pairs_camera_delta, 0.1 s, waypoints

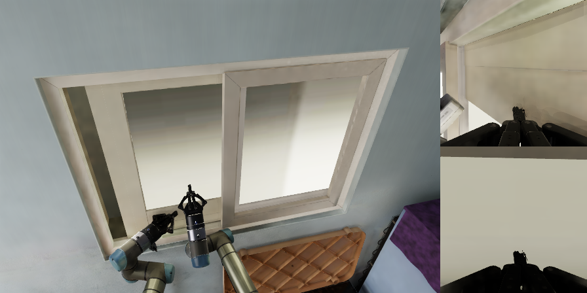R -131 177 1246, -18 -97 18, -97 14 -20, 1. L -207 307 1318, 62 -46 64, -79 -36 50, 0. Camera 1750, 0 -81 -58

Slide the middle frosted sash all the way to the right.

R: position x=-17 y=+5 z=+2 rotation rx=-0.7 ry=+0.2 rz=-0.3 grip=-1 | L: position x=-21 y=+5 z=-1 rotation rx=+0.4 ry=+0.1 rz=+0.3
